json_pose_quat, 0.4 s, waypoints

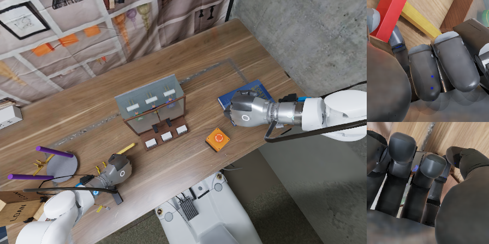R 482 -263 253, 65 -36 -67, -49 -87 0, 0, tips -37 -155 231, -40 -161 231, -11 -127 172, 11 -127 167, 23 -134 139. L 549 216 37, 74 16 -65, 15 -99 -8, 12, tips -66 153 217, -68 175 219, -32 148 128, -13 151 125, 2 166 111. Camera 351 12 776, 29 -16 -94, -47 -88 0
{"right": {"position": [0.482, -0.263, 0.253], "rotation": [0.103, 0.884, -0.229, 0.394], "gripper": 0.000, "thumb": [-0.037, -0.155, 0.231], "index": [-0.040, -0.161, 0.231], "middle": [-0.011, -0.127, 0.172], "ring": [0.011, -0.127, 0.167], "little": [0.023, -0.134, 0.139]}, "left": {"position": [0.549, 0.216, 0.037], "rotation": [0.065, -0.907, -0.052, -0.413], "gripper": 0.012, "thumb": [-0.066, 0.153, 0.217], "index": [-0.068, 0.175, 0.219], "middle": [-0.032, 0.148, 0.128], "ring": [-0.013, 0.151, 0.125], "little": [0.002, 0.166, 0.111]}}

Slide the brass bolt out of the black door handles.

{"right": {"thumb": [-0.038, -0.155, 0.231], "index": [-0.040, -0.160, 0.230]}, "left": {"position": [0.554, 0.216, 0.025], "rotation": [0.063, -0.905, -0.058, -0.418], "gripper": 0.000}}
